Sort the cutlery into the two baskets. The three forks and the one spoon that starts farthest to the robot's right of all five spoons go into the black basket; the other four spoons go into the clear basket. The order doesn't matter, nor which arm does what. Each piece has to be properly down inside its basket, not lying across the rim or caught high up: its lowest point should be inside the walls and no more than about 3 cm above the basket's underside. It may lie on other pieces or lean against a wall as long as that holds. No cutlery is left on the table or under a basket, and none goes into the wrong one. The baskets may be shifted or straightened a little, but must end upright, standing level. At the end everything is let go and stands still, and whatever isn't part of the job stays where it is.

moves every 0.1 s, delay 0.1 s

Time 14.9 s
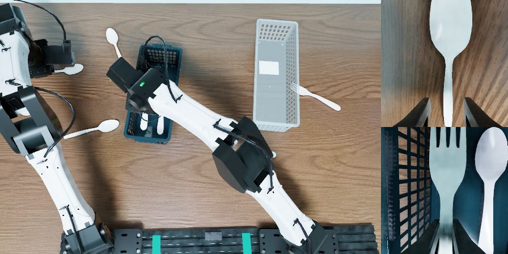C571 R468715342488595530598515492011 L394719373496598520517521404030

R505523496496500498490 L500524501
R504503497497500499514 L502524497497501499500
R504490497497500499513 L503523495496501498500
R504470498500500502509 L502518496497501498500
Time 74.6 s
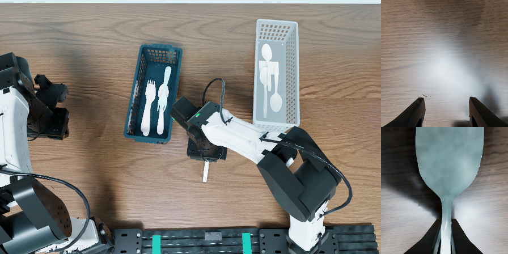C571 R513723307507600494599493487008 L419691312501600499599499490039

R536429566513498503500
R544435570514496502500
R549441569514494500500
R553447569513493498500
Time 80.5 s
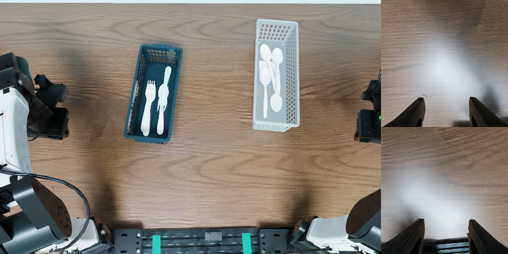C571 R606688308504600500599496489038 L419691312501600499599499490039

R493510497498499505500
R493510497498499505500
R493510497498500505500
R495508498498500504500
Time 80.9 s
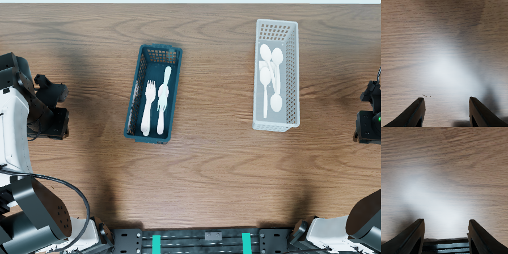C571 R605689307503600500599497490038 L419691312501600499599499490039

R497506499499500503500
R498505500
R499504500
R500503500
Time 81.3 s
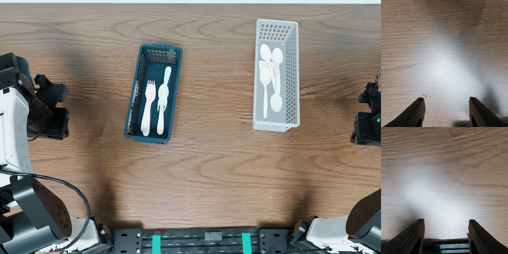C571 R604690307500600500600500490038 L419691312501600499599499490039

R500503500
R500503500
hold
hold
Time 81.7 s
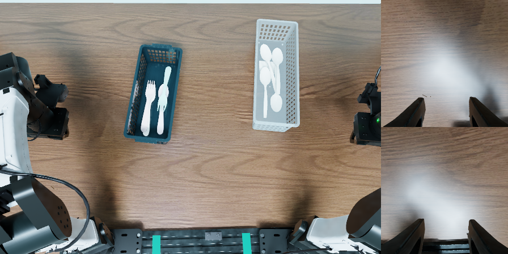C571 R604691307500600499600500490038 L419691312501600499599499490039

hold
hold
hold
hold
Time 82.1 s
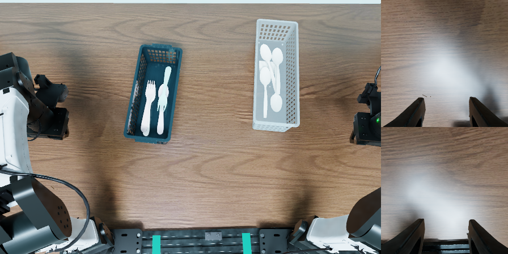C571 R604691307499600499600500490038 L419691312501600499599499490039

hold
hold
hold
hold
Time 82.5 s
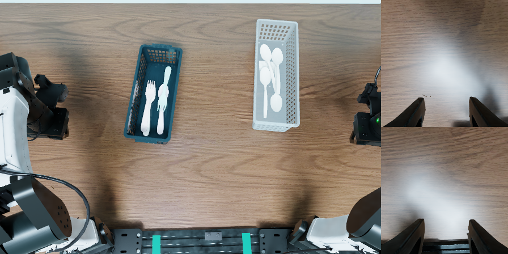C571 R604691307499600499600500490038 L419691312501600499599499490039

hold
hold
hold
hold
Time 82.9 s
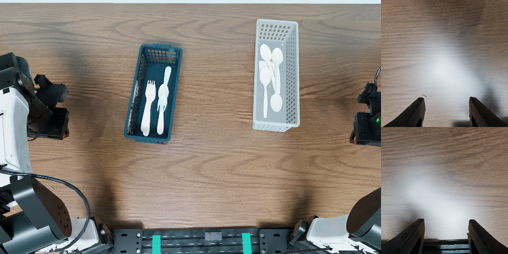C571 R604691307499600499600500490038 L419691312501600499599499490039

done
